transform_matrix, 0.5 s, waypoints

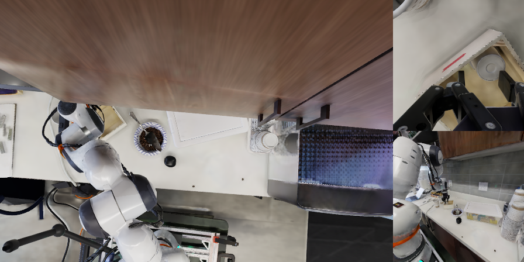R 502 370 67, -3 1 -100, 99 10 -3, 44. Camera 350 -92 1560, 11 1 -99, 13 -99 1
matrix: -0.101 0.995 -0.028 0.502 0.995 0.101 0.010 0.370 0.013 -0.027 -1.000 0.067; gripper: 0.044

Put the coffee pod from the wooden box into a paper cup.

matrix: -0.096 0.995 0.002 0.514 0.995 0.096 -0.002 0.378 -0.002 0.002 -1.000 0.061
